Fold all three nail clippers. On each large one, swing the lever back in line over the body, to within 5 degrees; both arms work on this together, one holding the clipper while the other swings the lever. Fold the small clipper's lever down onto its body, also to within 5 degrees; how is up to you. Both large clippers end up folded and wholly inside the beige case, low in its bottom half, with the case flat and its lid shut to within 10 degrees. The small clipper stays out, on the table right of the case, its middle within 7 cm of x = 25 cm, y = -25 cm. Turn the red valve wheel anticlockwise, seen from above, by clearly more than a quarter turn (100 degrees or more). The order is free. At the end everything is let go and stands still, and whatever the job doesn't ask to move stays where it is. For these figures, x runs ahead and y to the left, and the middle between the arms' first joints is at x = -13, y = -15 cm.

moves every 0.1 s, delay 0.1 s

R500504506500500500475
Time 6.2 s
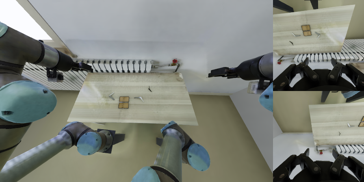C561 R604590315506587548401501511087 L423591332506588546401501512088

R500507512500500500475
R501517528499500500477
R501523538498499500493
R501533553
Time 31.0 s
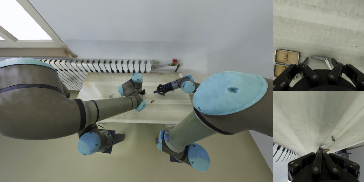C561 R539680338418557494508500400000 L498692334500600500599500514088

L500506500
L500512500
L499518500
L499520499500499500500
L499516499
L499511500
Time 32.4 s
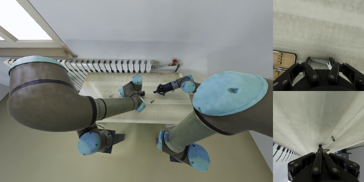C561 R539680338418557494508500400000 L498699334500600500599500514076

L500497500500500500490
L499493499500500500490
L497487500500493500490
L496483501500487500490
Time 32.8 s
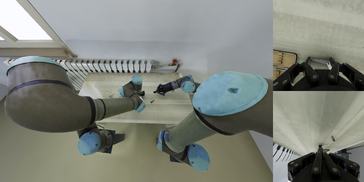C561 R539680338418557494508500400000 L498697333500600500599500516076

L491486501500475500490
L489490501500468500490
R494501503 L486495501500462500490
R487502506 L486495501500462500490
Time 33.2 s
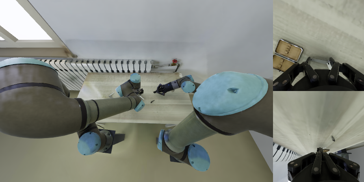C561 R539680338418558494508500400000 L494693334500600500586500550076

R471505512 L486495501500462500490
R461507517 L486495500500461500490
R451508520 L486496500500461500490
R450508521 L485496500500461500490
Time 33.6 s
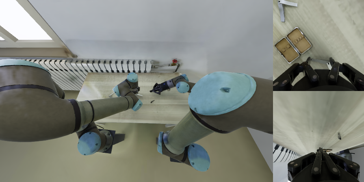C561 R526681344419558494508500400000 L489692334500600500553500585076

R448509521 L486495501500462500490
R448509522 L485495501500462500490
R450509521 L486495501500463500490
R452508520 L486496501500464500490
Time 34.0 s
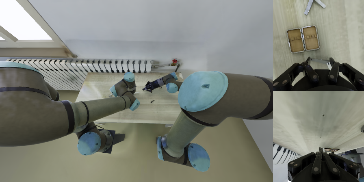C561 R507684351419558494508500400000 L483690334500600500507500600076

R464507515 L490497500500473500490
R474505511 L493498500500481499490
R489503505 L497498500500491499490
R495502502 L499498500500496500490
